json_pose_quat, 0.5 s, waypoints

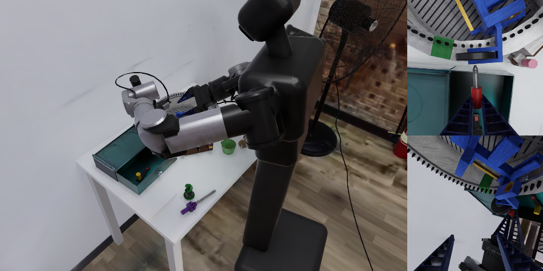R 387 -26 209, 76 33 -56, -61 65 -45, 59. L 429 99 125, -2 -30 -95, -100 7 0, 13. Camera -151 858 1044, 31 -65 -70, -90 -44 1
{"right": {"position": [0.387, -0.026, 0.209], "rotation": [0.467, -0.417, 0.779, -0.038], "gripper": 0.059}, "left": {"position": [0.429, 0.099, 0.125], "rotation": [0.111, 0.673, -0.723, 0.105], "gripper": 0.013}}

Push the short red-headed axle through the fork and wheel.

{"right": {"rotation": [0.467, -0.417, 0.779, -0.039]}, "left": {"position": [0.428, 0.093, 0.128], "gripper": 0.000}}
